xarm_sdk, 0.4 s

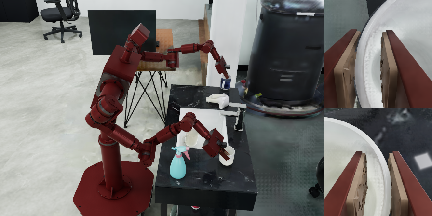R 731 -345 81, 71 -22 -67, -29 -96 0, 11. L 790 512 91, 53 -9 -84, -17 -99 0, 9. Base. Camera 520 -1554 1193, -9 82 -56, 99 10 0
right.set_servo_cartesian([731.1, -344.9, 80.8, 179.7, -48.1, -16.6])
right.set_gripper_position(127)
left.set_servo_cartesian([790.4, 512.4, 91.1, -179.8, -32.7, -10.0])
left.set_gripper_position(109)
base.move(0.0, 0.0, 0.0)

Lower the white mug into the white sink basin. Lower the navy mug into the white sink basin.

right.set_servo_cartesian([716.3, -336.8, 98.4, 179.8, -48.1, -16.7])
right.set_gripper_position(0)
left.set_servo_cartesian([777.7, 512.9, 113.6, -179.8, -32.7, -10.0])
left.set_gripper_position(0)
base.move(-0.1, 0.0, 0.0)
